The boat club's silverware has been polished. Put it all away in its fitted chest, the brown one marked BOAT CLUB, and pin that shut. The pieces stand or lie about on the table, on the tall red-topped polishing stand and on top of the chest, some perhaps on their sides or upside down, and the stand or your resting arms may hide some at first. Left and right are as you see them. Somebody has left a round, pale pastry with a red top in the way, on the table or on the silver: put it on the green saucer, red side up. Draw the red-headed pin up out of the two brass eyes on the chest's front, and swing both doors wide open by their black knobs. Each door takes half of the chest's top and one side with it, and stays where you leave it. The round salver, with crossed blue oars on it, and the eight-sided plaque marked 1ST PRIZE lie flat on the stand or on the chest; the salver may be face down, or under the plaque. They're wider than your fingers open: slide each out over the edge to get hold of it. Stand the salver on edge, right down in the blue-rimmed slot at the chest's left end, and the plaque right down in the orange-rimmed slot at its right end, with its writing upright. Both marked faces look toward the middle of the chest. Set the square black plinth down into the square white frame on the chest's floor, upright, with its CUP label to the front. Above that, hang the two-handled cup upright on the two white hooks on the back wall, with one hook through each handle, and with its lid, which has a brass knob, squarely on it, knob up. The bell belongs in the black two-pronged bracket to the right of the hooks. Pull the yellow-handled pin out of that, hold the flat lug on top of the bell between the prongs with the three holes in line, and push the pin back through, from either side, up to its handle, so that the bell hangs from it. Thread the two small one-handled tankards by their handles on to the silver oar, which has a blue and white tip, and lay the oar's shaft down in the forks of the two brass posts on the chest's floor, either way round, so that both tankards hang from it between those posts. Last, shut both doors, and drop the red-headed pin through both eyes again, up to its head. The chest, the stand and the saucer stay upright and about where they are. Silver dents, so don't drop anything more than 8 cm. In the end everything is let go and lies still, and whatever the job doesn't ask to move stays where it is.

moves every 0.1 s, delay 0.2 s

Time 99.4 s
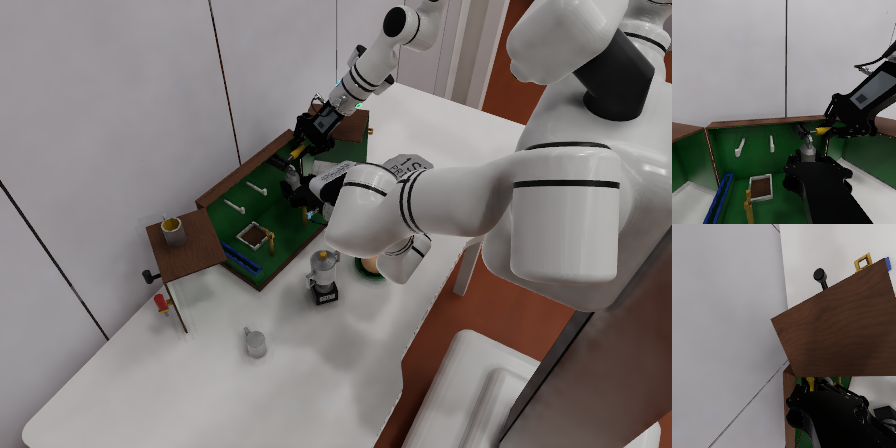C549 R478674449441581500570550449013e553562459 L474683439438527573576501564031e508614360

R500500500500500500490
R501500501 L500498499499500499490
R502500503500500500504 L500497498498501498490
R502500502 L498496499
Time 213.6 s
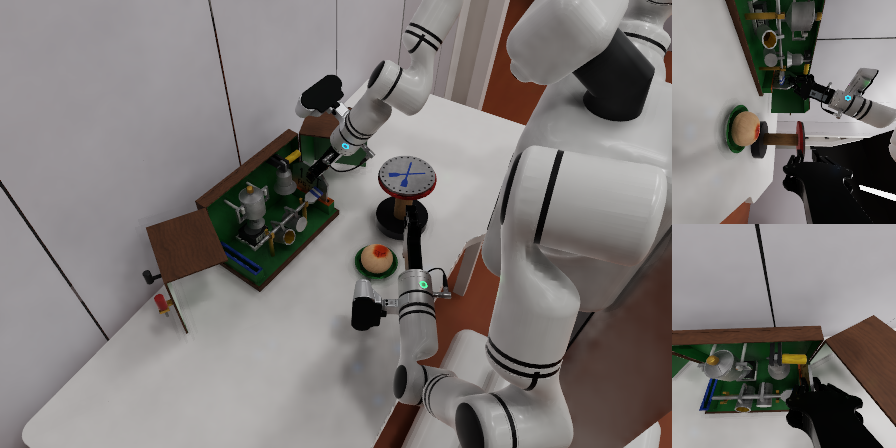C549 R486687447459586530559500581017e546576447 L533678413502500600501400500023e544636300

R507486494
R514471489
R519471493498506499513
R526480498495514497513
R530486498494516496500
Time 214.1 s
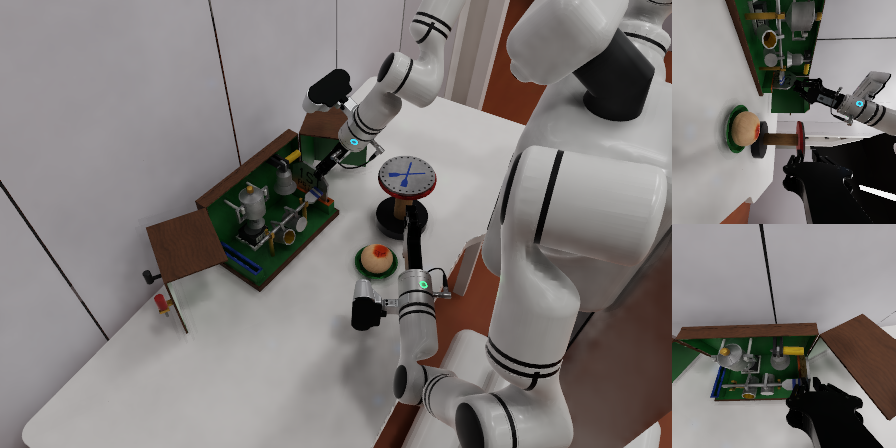C549 R492680443461587529562501579021e547570448 L533678413502500600501400500023e544636300

R529486498494515496494
R529487499494515496493
R528488501494516496500
R527491505494516497500
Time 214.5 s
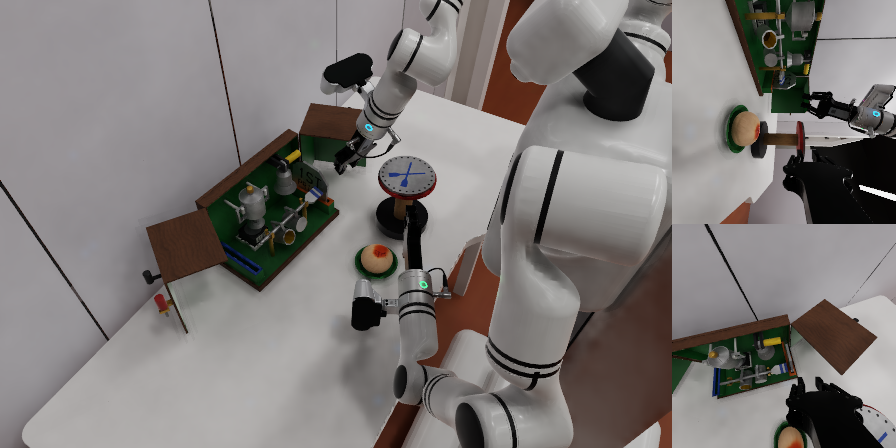C549 R505675441474592528578503562023e549564452 L533678413502500600501400500023e544636300

R526493508494516497500e511497518
R525496510495516497500e512500520
R525498512495517497500
R525500514495517497500
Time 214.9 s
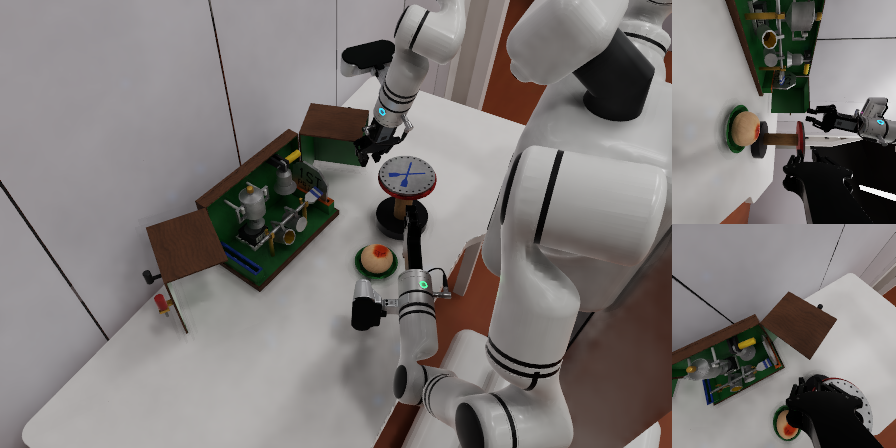C549 R516672443484596525591504542023e553561458 L533678413502500600501400500023e544636300

R522500516495517498500
R520501515495516498500
R517501512496513498500
R513501510497510499500
